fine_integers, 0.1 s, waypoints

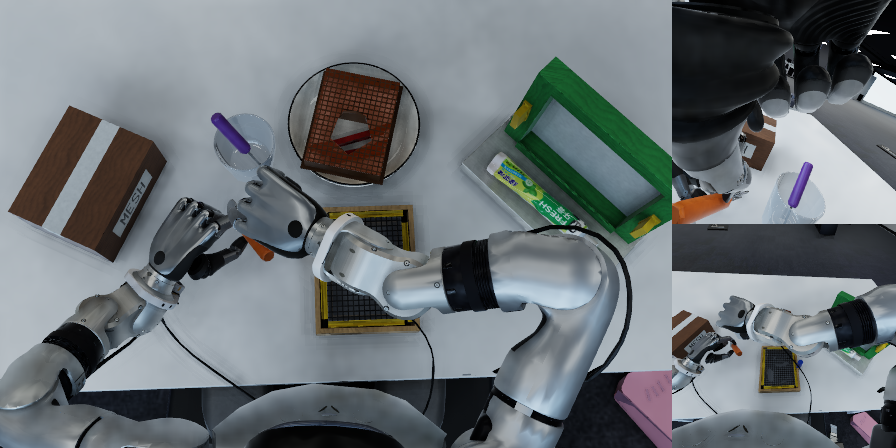R 266 77 186, 26 18 -95, -32 -91 -26, 35, tips 5 -69 138, 4 -118 137, 13 -74 87, 27 -78 83, 40 -81 75. L 271 113 88, 29 -82 -50, 70 -17 70, 16, tips -3 80 131, -5 110 131, 5 79 82, 19 82 79, 34 82 75. Camera 61 -6 947, 25 1 -97, 4 -100 0
26633,7683,18576,-28510,5227,-3325,3491,477,-6929,13780,360,-11755,13670,1307,-7400,8719,2684,-7803,8255,3984,-8088,7457,27122,11276,8756,18454,9908,-1800,1577,-253,7977,13146,-483,10951,13082,497,7877,8208,1936,8236,7919,3393,8245,7525

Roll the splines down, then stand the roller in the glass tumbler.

26593,7712,18579,-28444,5273,-3309,3856,498,-6989,13760,375,-11687,13660,1307,-7400,8718,2685,-7802,8259,3984,-8088,7456,27827,10591,9907,15477,12337,-3361,0,-258,7961,13154,-498,11043,13112,498,7876,8212,1936,8236,7918,3393,8245,7525
